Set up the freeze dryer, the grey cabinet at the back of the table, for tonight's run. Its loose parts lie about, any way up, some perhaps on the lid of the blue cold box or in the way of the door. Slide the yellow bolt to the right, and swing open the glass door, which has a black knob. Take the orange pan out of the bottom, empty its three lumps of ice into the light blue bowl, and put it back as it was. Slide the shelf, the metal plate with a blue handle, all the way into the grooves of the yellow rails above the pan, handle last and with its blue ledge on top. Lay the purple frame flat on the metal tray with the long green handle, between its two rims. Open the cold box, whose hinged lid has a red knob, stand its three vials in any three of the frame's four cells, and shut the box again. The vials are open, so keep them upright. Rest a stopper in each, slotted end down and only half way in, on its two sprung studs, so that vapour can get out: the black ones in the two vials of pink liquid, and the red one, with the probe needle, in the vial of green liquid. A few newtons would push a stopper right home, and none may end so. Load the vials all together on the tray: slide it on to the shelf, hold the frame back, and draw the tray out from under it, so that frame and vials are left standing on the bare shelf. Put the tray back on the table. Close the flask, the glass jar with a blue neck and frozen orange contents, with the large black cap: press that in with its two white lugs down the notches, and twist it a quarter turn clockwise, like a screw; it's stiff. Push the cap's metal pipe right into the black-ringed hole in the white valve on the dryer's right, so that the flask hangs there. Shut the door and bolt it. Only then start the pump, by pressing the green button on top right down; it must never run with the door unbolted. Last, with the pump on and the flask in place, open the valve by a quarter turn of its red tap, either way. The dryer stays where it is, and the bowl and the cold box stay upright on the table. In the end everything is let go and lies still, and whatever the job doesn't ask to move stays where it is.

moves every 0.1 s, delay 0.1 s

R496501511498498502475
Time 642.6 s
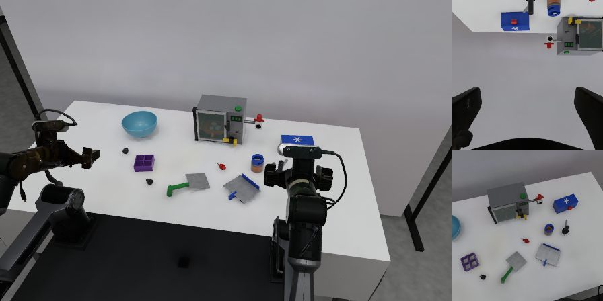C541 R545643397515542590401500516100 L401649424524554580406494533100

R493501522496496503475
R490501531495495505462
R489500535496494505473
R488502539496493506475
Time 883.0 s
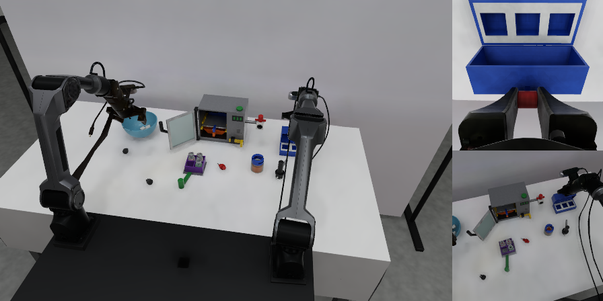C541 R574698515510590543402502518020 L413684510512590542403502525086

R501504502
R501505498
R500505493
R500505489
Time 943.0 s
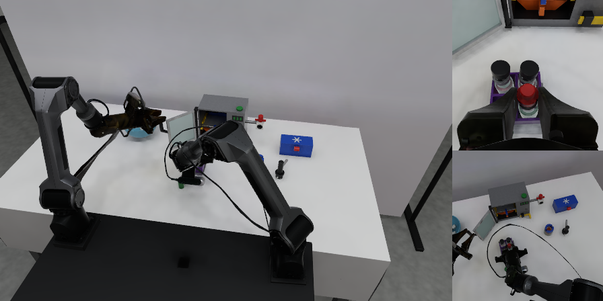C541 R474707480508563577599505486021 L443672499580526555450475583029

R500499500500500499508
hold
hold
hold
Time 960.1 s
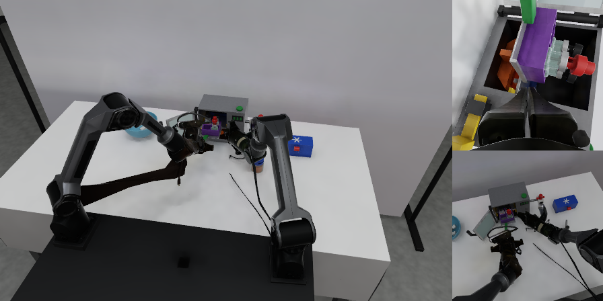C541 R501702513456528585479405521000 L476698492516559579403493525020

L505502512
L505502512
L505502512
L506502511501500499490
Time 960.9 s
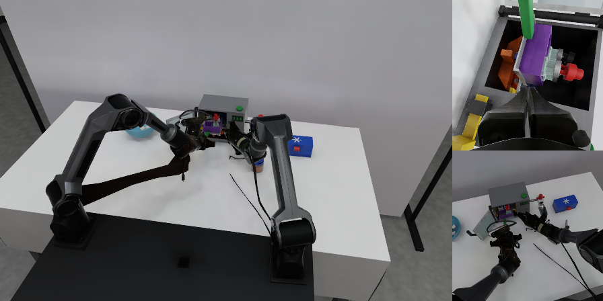C541 R501702512456529585479405521000 L477700499515559579403494523020

L506499514
L506499514
L506500514
R496500502 L506500514
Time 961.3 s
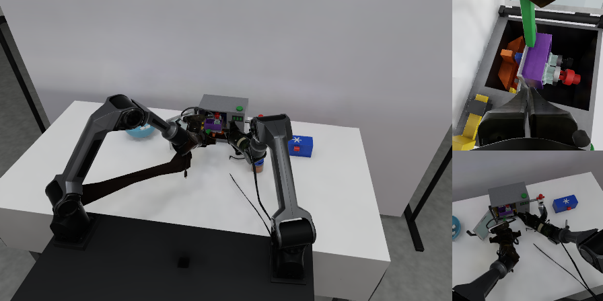C541 R501702512456529585479405521000 L478700504516559579403493525020

R492501504 L505500513
R486501508 L505500511
R481503512 L505500509
R480505516 L505500506
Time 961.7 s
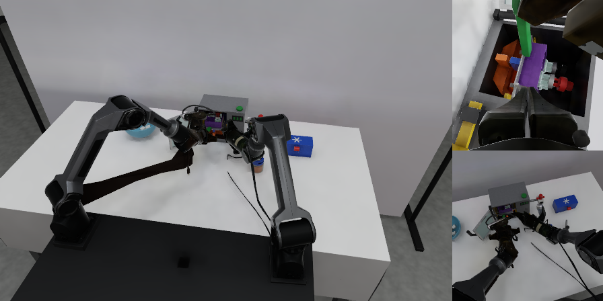C541 R497701514455527585479404520000 L479700507516559579403493524020

R480506518 L504500504
R485506518 L504500502
R488506518 L504500501
R492505515 L504500501
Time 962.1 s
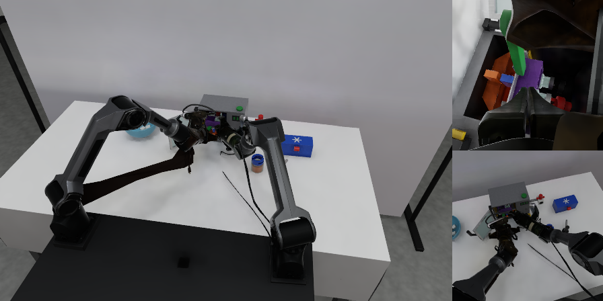C541 R490701519455527585478404519000 L479700508515559579403493524020

R495504513 L504500501
R498504510 L504500501
R499504508 L502500501
R500505505498500499500 L501499499
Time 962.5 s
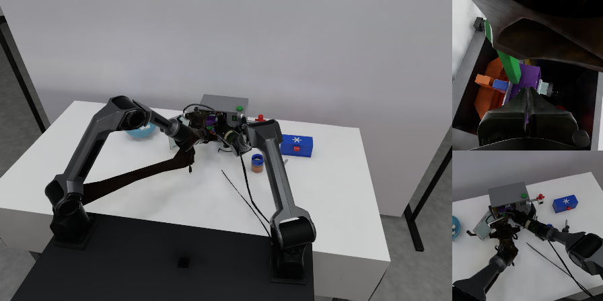C541 R489701523456527585479404520000 L480700508516559579403494524020

R500505503498500498500 L500499497
R500505501498500496500 L500499493
R499505501498500494500 L499499490
R499504501498501491500 L497499487
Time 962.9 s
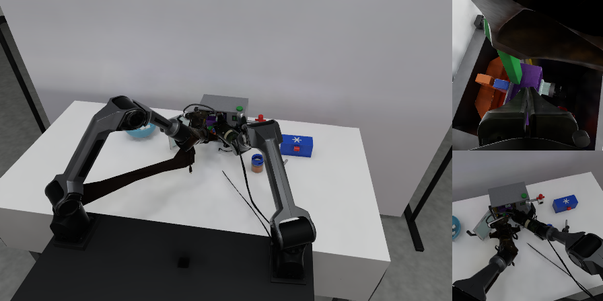C541 R490702523457530585476405521000 L479700508516559579403494524020

R499502502498501491500 L497499484
R498499502498501490500 L497499483
R499496503498501491500 L497500483
R500495504498501491500 L498500483
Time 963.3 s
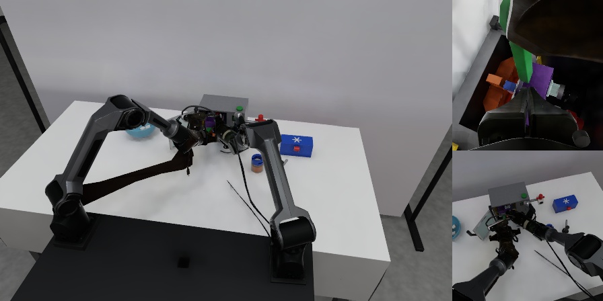C541 R489704522460537584466409524000 L478700504516559579403494523020

R501495506498501491500 L498499482
R501495506498501491500 L499499482
R501495506498501491500 L498499482
R501495505498501491500 L498500482
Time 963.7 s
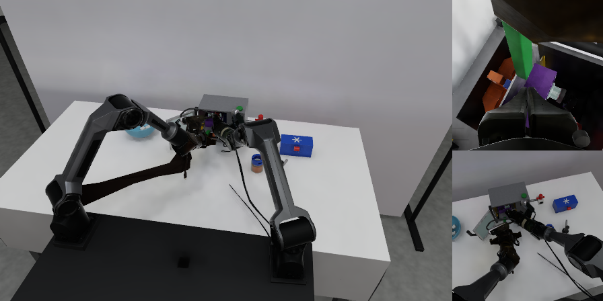C541 R489704523464542583458413526000 L478700500516559579403495523020

R501495505498501491500 L497500482
R500495505499500491500 L497500483
R500495505499500491500 L496500483
R500495505501500490500 L496499483
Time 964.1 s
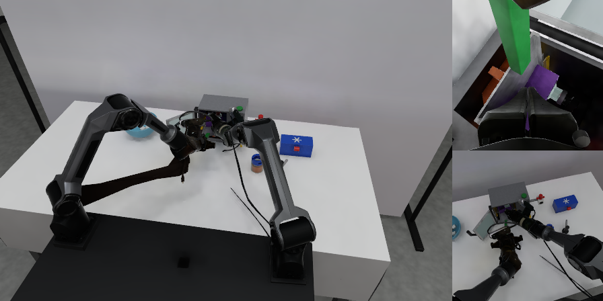C541 R489704524469547582449418528000 L477700495516559579403495524020

R499495504502499490500 L496500483
R499496504503499490500 L495500483
R499496504503498490500 L495501483
R498497504503498489500 L495502484
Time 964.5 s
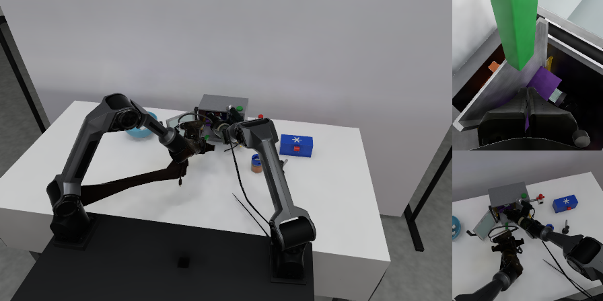C541 R489704525473548583441423525000 L477699491516559579403495524020

R499498504503498490500 L495502485
R499499503502499491500 L495503486
R499500503501499494500 L495503488
R499501503501499494500 L495504488
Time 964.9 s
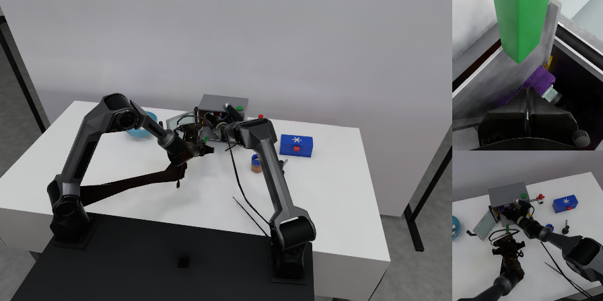C541 R489703526476548585433429521000 L477698488516558580403495524020

R499502503501499494500 L494504488
R499502503502499493500 L494504487
R498502502501499495500 L494503490
R498502501500499497500 L495503492
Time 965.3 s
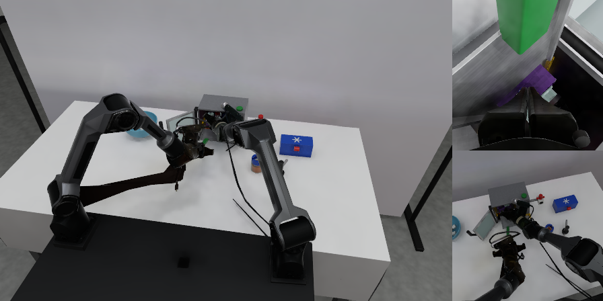C541 R489703526478548585428433519000 L476698485516558580403495524020

R499502501 L495503495
R499502501 L496504495
R499502501 L496504495
R499501501 L496504495
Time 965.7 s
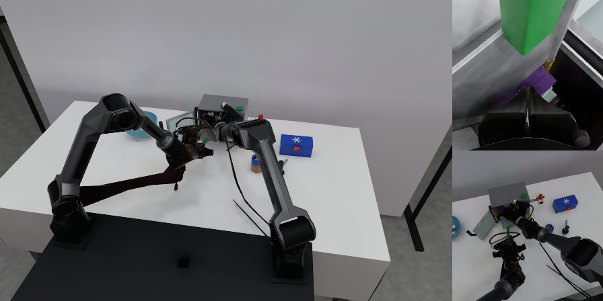C541 R489703526478548585428433519000 L476698485516558580403495524020

L497503496
L498502498
hold
hold
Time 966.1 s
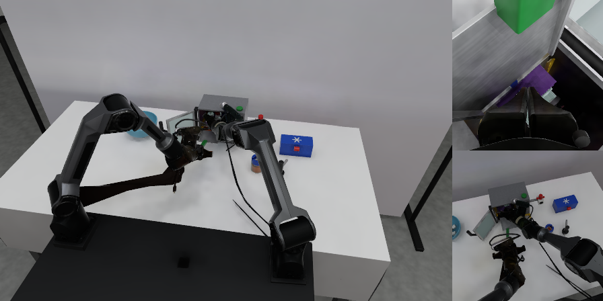C541 R489703526478548585428434519000 L475699484516558580403494524020

hold
hold
R502497491 L491497489499500501490
R504493483 L482495478498499501490
R506490479 L473495472
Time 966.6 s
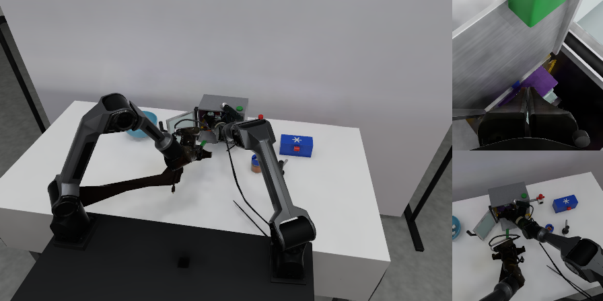C541 R489704524479550584427435520000 L473698481516559579403493525020

R505484481 L469496471498497501490
R504482483503500501500 L465497472498496500490
R502485489503500501500 L476498481498497500490
R505485489 L475499481
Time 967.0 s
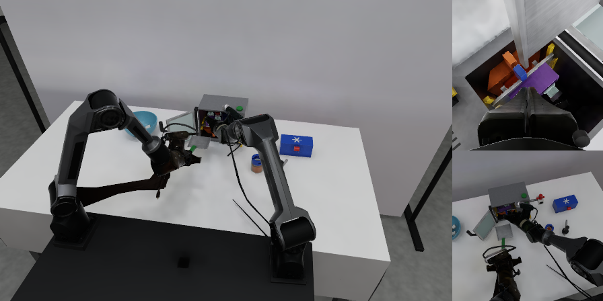C541 R492701518479550584427435520000 L463697472514561578403492523020

R510484487 L472499478499498501490
R513482484 L467498473499498502490
R510484489 L476499481
R514484490 L473500484
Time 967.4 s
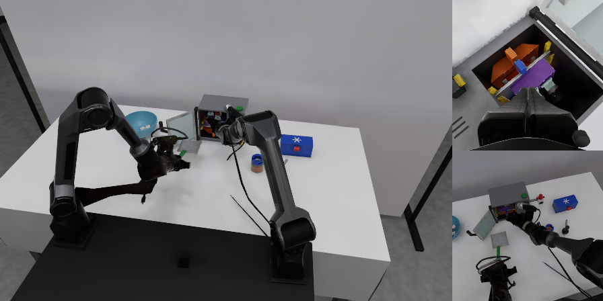C541 R493698514478550584426435519000 L455696464512562578403491523020

R517484489 L467502485499496501490
R521482486 L460502482499495501490
R516485491 L472502487500497501490
R515485491 L470505496500492500490
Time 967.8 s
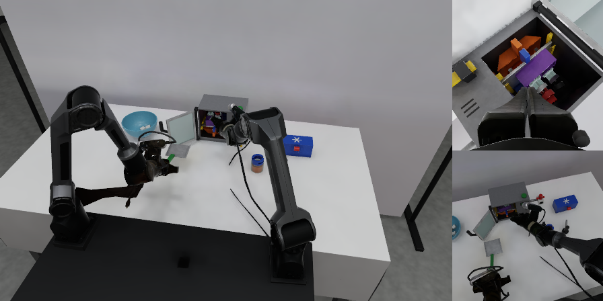C541 R498694510478550584427435519000 L445696459509562578403489520020

R514485490 L465508503500488500490
R514486489 L465509505500487501490
R510489494 L461513511500484501490
R506492498 L459516516500481501490
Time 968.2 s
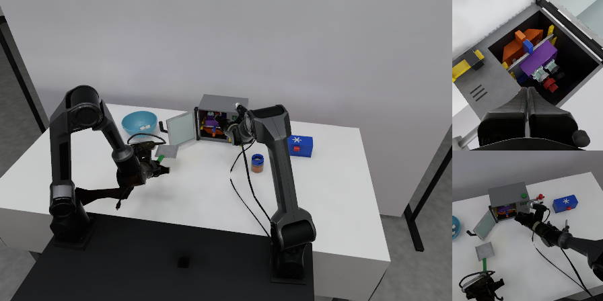C541 R501692507478550584427435519000 L437697460502561579401491510020

R504493499 L466514514500483501490
R503494499 L466515516501482500490
R503494500 L466516519502480499490
R503494500 L473512517502483499490
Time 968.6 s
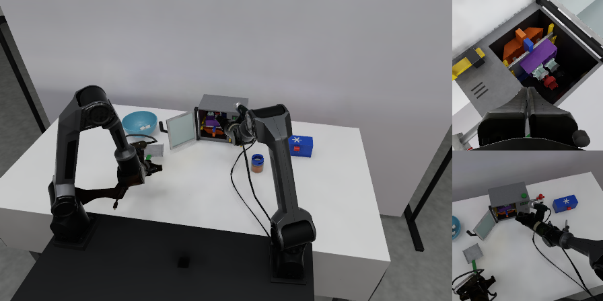C541 R502691507478549584427435519000 L426702465487561578401491490020

R503495500 L476515515502485499490
R502497500 L479518513502487499490
L480520512502487499490
L484515509502490499490
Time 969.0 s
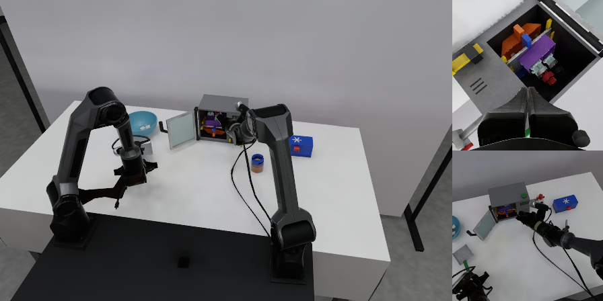C541 R502690507478548585428434519000 L419706470476559577403493476020

L491514505501495499490
L495515503
L497515502
L497514502
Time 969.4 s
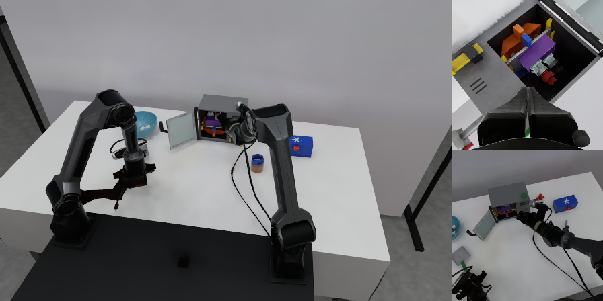C541 R502690507478548585428434519000 L418710471474559577404494473020

L497512502
L497509501
L497509501
L496510501
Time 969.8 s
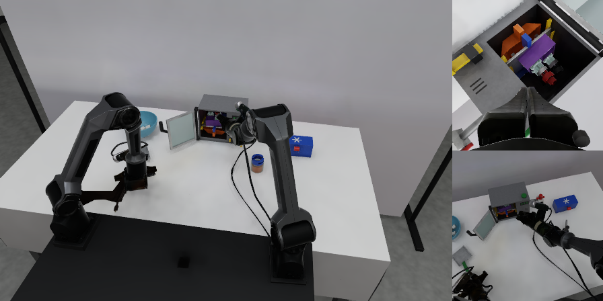C541 R502690507478548585428434519000 L418713471475559577404494473020

L497511501
L497508501
L496505501
L496503501
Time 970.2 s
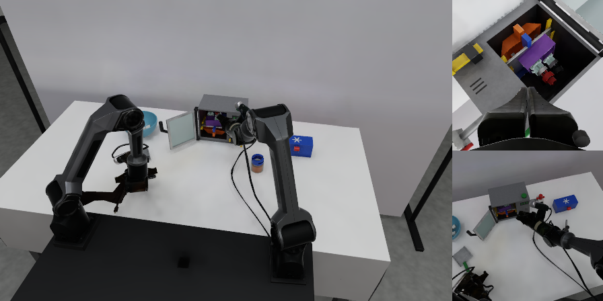C541 R502690507478548585428434519000 L418715471475559577404494473020

L496503501
L496503500
L496503500
L496503500
L497502500
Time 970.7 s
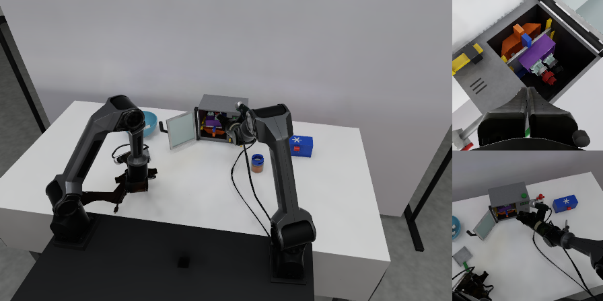C541 R502690507478548585428434519000 L418716471474559577404494473020

L498501500
hold
hold
L499500500500499501519
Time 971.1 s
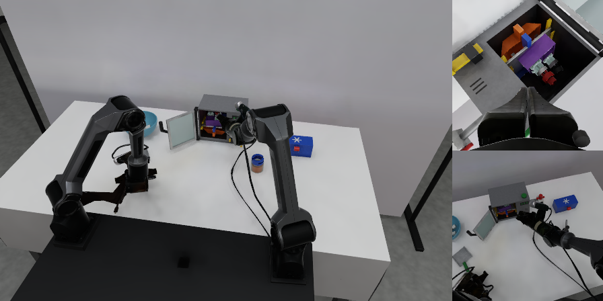C541 R502690507478548585428434519000 L417716471474559576404494472020

L499500500500499501519
L500500500500500500516
hold
hold
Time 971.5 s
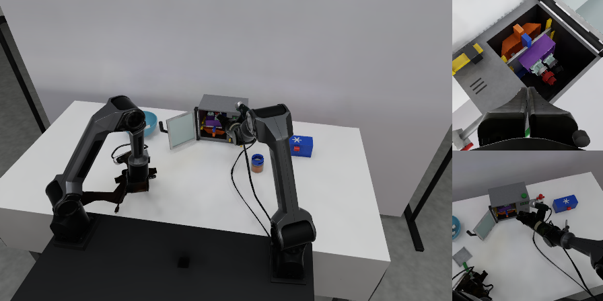C541 R502690507478548585428434519000 L417715471473558577405494470038

hold
hold
hold
hold
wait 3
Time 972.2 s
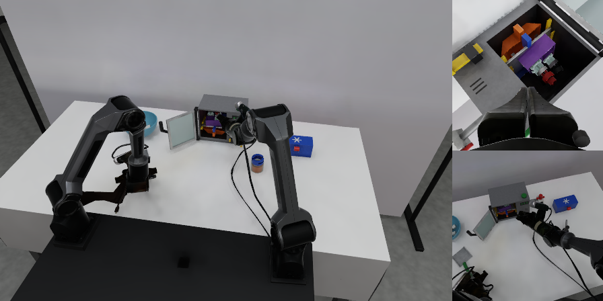C541 R502690507478548585428434519000 L417715471473558577404494471038

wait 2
R509502493497499493507 L502491494
R518503486494498486507 L504481489
R527506480491497481509 L504474485
R531509477488496479506 L503473483
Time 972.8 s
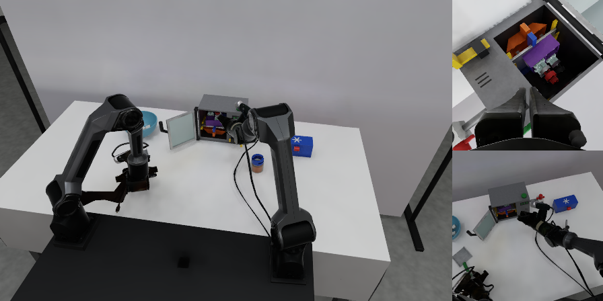C541 R506689504481552583420443518006 L419711470474558577404495471038

R533511475487495479508 L500482487
R533512473486494479506 L498491491
R533512472486493480509 L497497495
R533512471485492481507 L497499496
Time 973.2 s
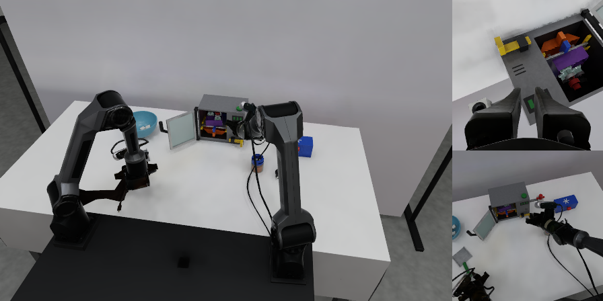C541 R517691496490565575408465518016 L420707467473558577404495471038

R534512470484491482510 L498499497
R535512469484490483507 L498499497
R535512468483488483509 L498499497
R535512468483487484506 L499499498
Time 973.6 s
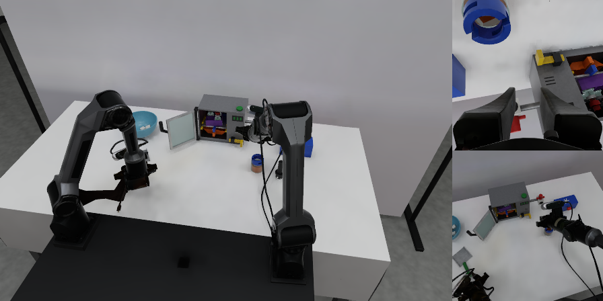C541 R529693488497577564402486512028 L419706467473558577405495471038

R523510476487491490500
R523509476487492492507
R525510474486491493507
R522508477487491494500
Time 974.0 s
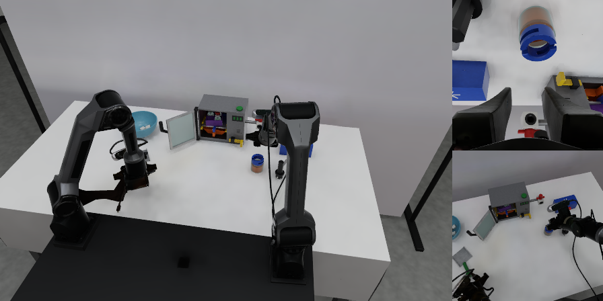C541 R539694481501585553400499502037 L419706467473558577405495471038

R520508477488491496500
R517507479489492498500
R517505481490492499500
R514505483491494499500
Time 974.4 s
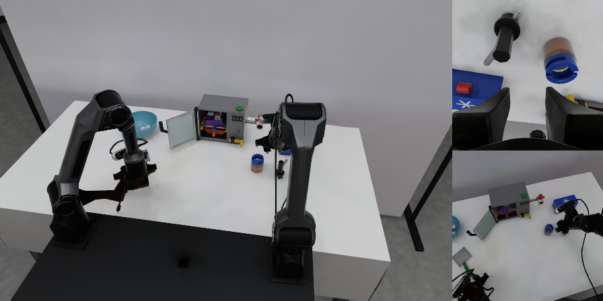C541 R546696474501590543400504493037 L419706467473558577405495471038

R509503488493495500500
R506502491495496501500
R506501492495496501500
R505501493496497501500
